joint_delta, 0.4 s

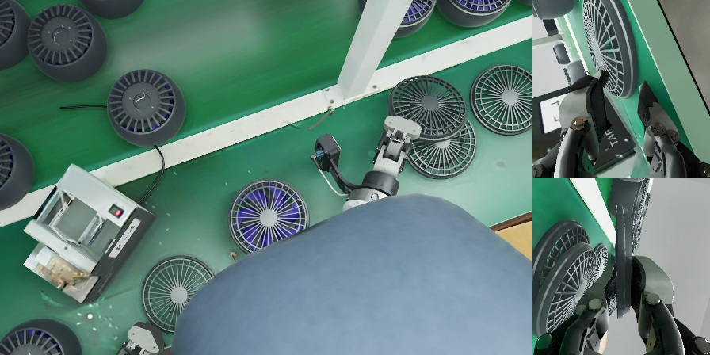R joints -103 -77 59 -104 -170 0 77, 325 -289 91, 67 -69 -25, 29 -7 96, 12. L joints 83 -14 -8 -102 154 38 -12, 162 233 23, 52 -71 -47, -28 38 -88, 25. Camera 182 15 1024, 15 -6 -99, -38 -93 0

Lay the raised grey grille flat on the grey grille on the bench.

R472534490468504520479488 L500500500500500500500502
